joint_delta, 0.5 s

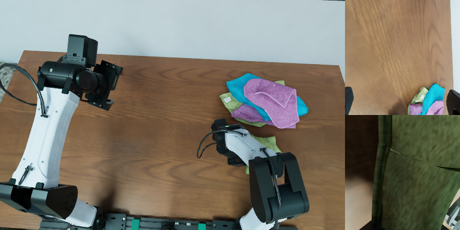R joints 15 105 55 -59 42 23, 250 -302 51, -7 -70 -71, 1 -71 71, 14. L joints -6 99 110 -73 9 -76, 402 195 286, 45 -18 -88, 82 -30 48, 85. Camera 53 -8 868, 41 2 -91, 6 -100 0

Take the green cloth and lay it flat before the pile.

R565552459478543654495 L500500500500500500501
